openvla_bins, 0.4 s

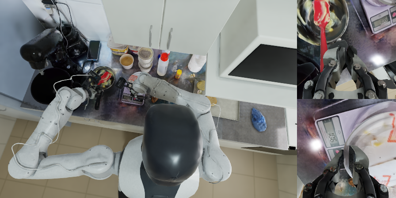R -106 -48 1109, -32 16 93, 40 -87 29, 9. L -302 -54 1014, 31 -20 93, 83 54 -16, 0. Camera 1118, 1 -30 -95

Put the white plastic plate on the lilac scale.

112 125 146 128 128 128 12 128 128 128 128 128 128 0
